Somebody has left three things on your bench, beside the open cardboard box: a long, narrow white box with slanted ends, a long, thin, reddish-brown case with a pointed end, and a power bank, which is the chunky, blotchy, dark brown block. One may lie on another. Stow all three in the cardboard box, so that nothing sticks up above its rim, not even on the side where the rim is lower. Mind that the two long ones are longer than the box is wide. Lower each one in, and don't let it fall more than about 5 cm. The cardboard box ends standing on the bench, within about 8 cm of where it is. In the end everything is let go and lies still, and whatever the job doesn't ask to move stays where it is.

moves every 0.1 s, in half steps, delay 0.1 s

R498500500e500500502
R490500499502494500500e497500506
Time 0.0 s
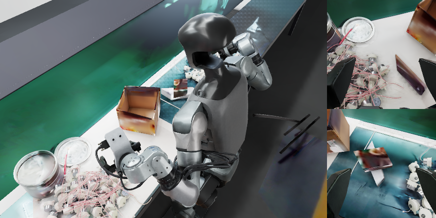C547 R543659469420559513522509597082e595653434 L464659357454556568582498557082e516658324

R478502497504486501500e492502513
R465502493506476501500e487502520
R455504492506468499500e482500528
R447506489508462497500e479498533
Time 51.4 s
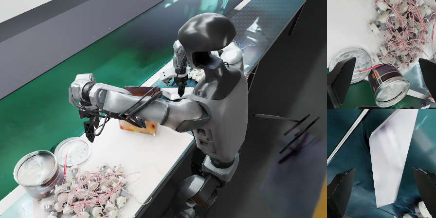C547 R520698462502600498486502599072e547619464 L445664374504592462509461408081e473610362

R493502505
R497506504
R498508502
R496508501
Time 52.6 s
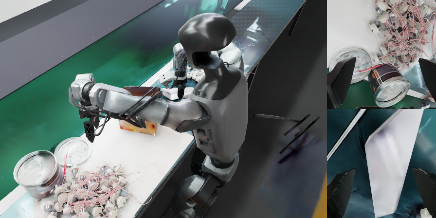C547 R519701463500600499486501599072e547623464 L445664374504592462509461408081e473610362

hold
hold
hold
R502500502502500498460
R500500502502500498460
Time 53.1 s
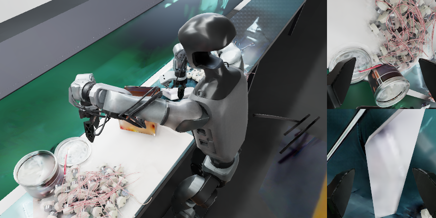C547 R519701463500600500486500599059e547623464 L445664374504592462509461408081e473610362

R502500500500500498460
R500500498500500500460
R500500498500500500460
R500498498500500500460
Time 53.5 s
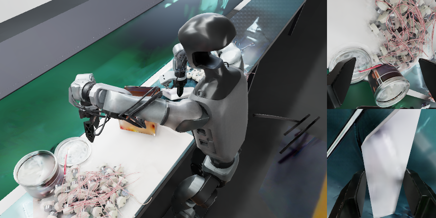C547 R519701463501600501486499599041e546623464 L445664374504592462509461408081e473610362

R500486500
R500476498
R498470500
R496470497
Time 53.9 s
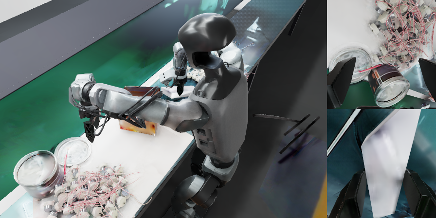C547 R520699464501600501486499599041e547621464 L445664374504592462509461408081e473610362

R494466497
R494464497
R496464497
R496464497
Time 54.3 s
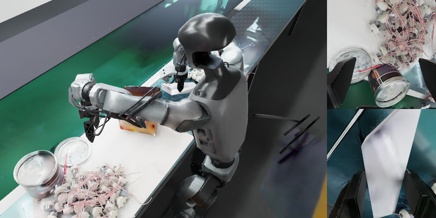C547 R519693464501600502487499599041e548618464 L445664374504592462509461408081e473610362

R495474495
R495474495
R494470497
R494464497
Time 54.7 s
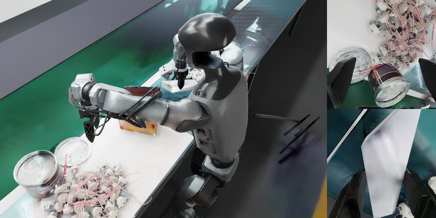C547 R519688463501600501486499599041e549615463 L445664374504592462509461408081e473610362

R496464497
R494464497
R494474497
R494474497
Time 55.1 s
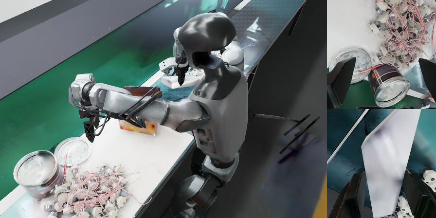C547 R520683464501600501486499599041e550612463 L445664374504592462509461408081e473610362

R494470497
R494462499
R496462497
R496464497
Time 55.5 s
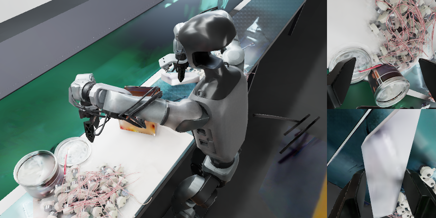C547 R519677463501600501486499599041e551609462 L445664374504592462509461408081e473610362

R496474497
R496486497
R494494499
R494496499
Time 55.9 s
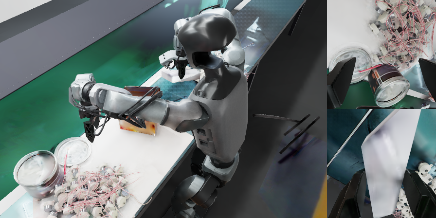C547 R520674463502600501486499599041e552608462 L445664374504592462509461408081e473610362

R492496499
R492496501
R494496499
R496498501
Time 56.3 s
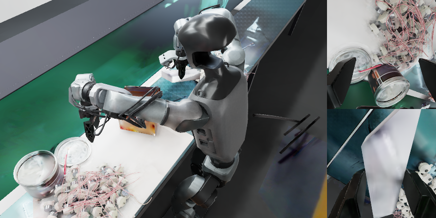C547 R519674463501600501486500599041e552608462 L445664374504592462509461408081e473610362

hold
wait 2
R496500499500498502490e500500500
R484500500499498506490e496500499
R466498501500494512490e492500499
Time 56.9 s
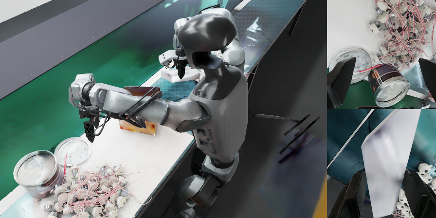C547 R518674463500600500485500599041e551608462 L445664374504592462509461408081e473610362

R445496503500492518490e486500498
R427492502500488526490e482500498
R409488500500482532490e480500495
R398482494499476536490e476500495
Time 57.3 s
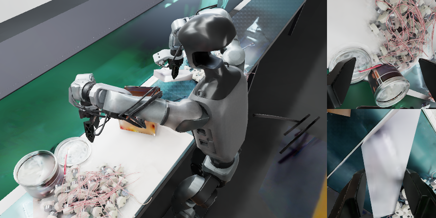C547 R507673462487599498479499598041e548608461 L445664374504592462509461408081e473610362

R388474489501470540490e473500494
R383466482500464542490e471500492
R381460472500458542490e469502490
R384454462502450543490e467502487
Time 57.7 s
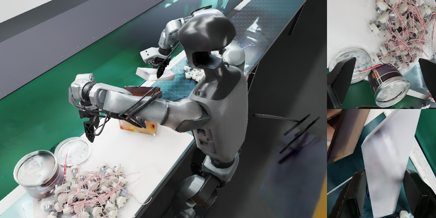C547 R488669458466594492460493591041e543608460 L445664374504592462509461408081e473610362

R390448451504444541490e465502487
R401446438507436539490e466500483
R415448428507430535490e464500481
R432450424512424530490e464500481
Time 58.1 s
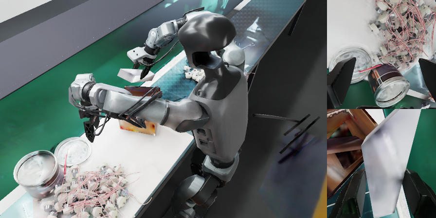C547 R470661446452584476432481571041e536609457 L445664374504592462509461408081e473610362

R452462423517420523490e465502479
R470470421522418519490e465502477
R486476423524416515490e467500475
R501488434529418510490e469502476
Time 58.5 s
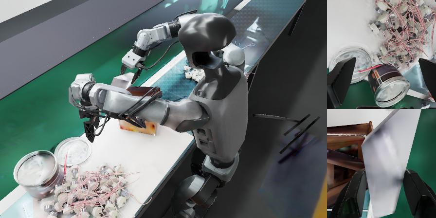C547 R464657431459583462409468528041e529610453 L445664374504592462509461408081e473610362

R513498447534420505490e471502474
R521506463536424501490e473502474
R526510473539426497490e474502472
R530514486541430496490e477502475
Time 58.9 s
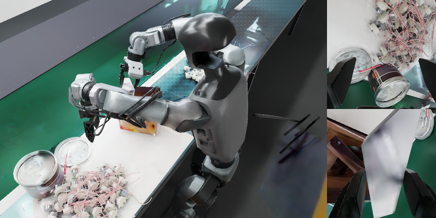C547 R468659422478591464408468476041e524610448 L445664374504592462509461408081e473610362

R530516500543436494490e479502475
R529514510541442494490e483502477
R526512516540450491490e485502478
R522510519535456493490e487502480
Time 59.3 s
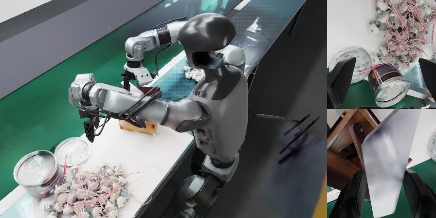C547 R474663422494598482423484438041e520611444 L445664374504592462509461408081e473610362

R515504522533464494490e490500483
R511502522527470496490e492500487
R508500517521478497490e493500489
R504498513514486498490e497498494
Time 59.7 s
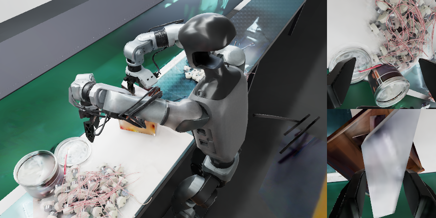C547 R476664425500600498437498423041e519612441 L445664374504592462509461408081e473610362

R501498508508494499490e499498496
R499496504
R499496504
R499496504
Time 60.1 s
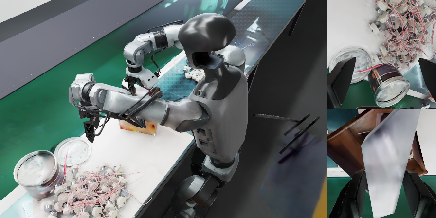C547 R476664425500600500439500421041e518612440 L445664374504592462509461408081e473610362

R499498504
hold
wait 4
R504506499
R508512499
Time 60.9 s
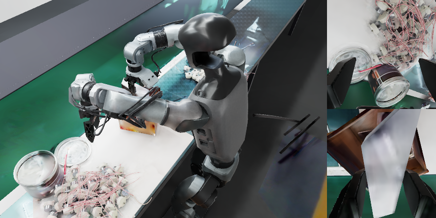C547 R476664426500600501439501421041e518612441 L445664374504592462509461408081e473610362

R508524497
R506532499
R504538499
R502538498e497506495
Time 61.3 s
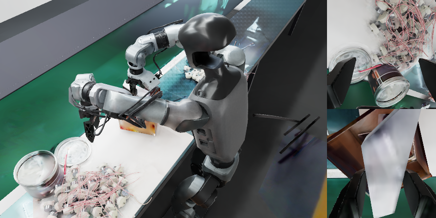C547 R477668426500600501439501421041e519612441 L445664374504592462509461408081e473610362

R502530498e497502494
R504532501
R502532498
R502538498
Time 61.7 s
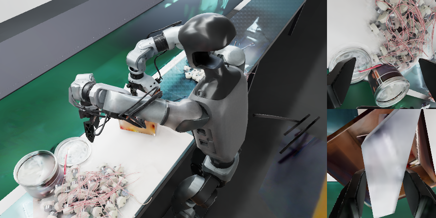C547 R477673425500600501439500421041e518614441 L445664374504592462509461408081e473610362

R502538500
R502530502
R500530502
R502534500
